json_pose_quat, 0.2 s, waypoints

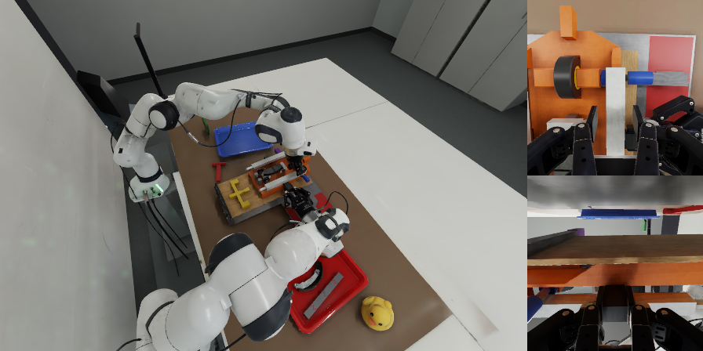R 591 -61 123, -6 100 1, -100 -6 1, 25. L 643 -29 185, 20 3 -98, 6 -100 -2, 43. Camera 245 -528 951, 26 55 -79, 90 -43 0
{"right": {"position": [0.591, -0.061, 0.123], "rotation": [0.486, -0.510, 0.484, 0.520], "gripper": 0.025}, "left": {"position": [0.643, -0.029, 0.185], "rotation": [0.012, -0.994, -0.026, -0.101], "gripper": 0.043}}

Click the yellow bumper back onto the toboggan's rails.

{"right": {"rotation": [0.486, -0.509, 0.484, 0.520], "gripper": 0.000}, "left": {"position": [0.613, -0.024, 0.208], "rotation": [0.008, -0.997, -0.027, -0.069]}}
